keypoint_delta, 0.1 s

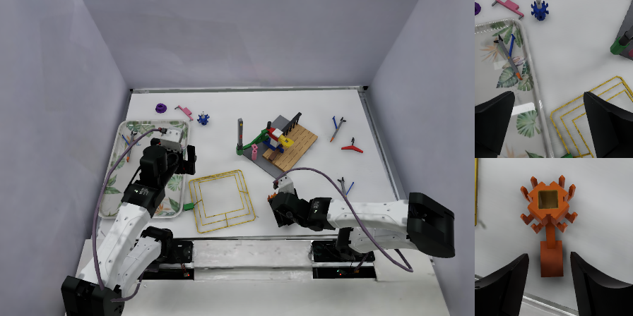R 163 924 307, -26 81 52, 90 1 44, 49. L -184 758 452, 22 39 89, 97 0 -23, 82. Camera 959, 0 87 50, 100 0 0

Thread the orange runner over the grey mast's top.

R503513500506505497497503495 L501501500506502498497502501
